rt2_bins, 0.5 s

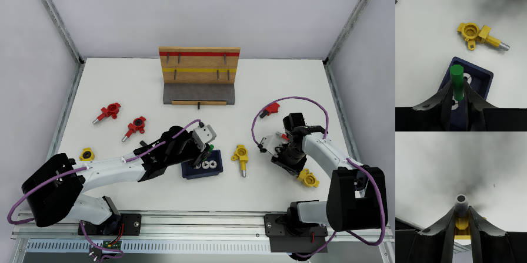R 183 -318 36, 5 1 -100, 86 -51 4, 17. L 218 -14 115, 44 -77 -46, -86 -50 1, 15. Camera -174 16 938, 50 0 -87, 1 -100 0

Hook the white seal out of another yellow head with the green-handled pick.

0 128 128 127 128 129 128 102 128 128 161 128 128 128 255
